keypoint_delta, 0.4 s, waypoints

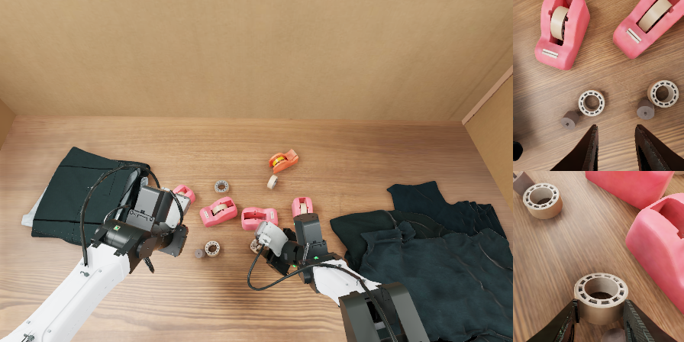R 32 854 249, -64 68 35, 48 0 88, 34. L -187 760 255, 12 92 37, 95 1 -32, 29. Camera 889, 1 87 49, 100 -2 0

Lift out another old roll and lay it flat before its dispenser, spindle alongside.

R495499502504500508496500491 L500500500504500499496500501
